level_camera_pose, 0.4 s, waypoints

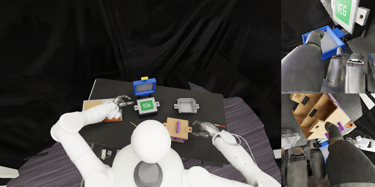R 380 1079 303, -53 84 9, -17 0 -98, 55, tips -47 -66 205, -45 -133 203, -23 -72 106, -6 -78 95, 15 -80 89. L -77 1061 516, 86 50 12, -41 52 75, 54, tips -50 67 200, -48 135 201, -18 76 104, 0 81 93, 21 83 87. Camera 1243, 0 88 48, 100 0 0
R595770326447584509483500402055t500500500i500500500m500500500r500500500l500500500 L481765379586550512459552575054t500500500i500500500m500500500r500500500l500500500

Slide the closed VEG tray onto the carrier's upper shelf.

R595770326447584509483500401057 L480778375570570510472514595057i500499500
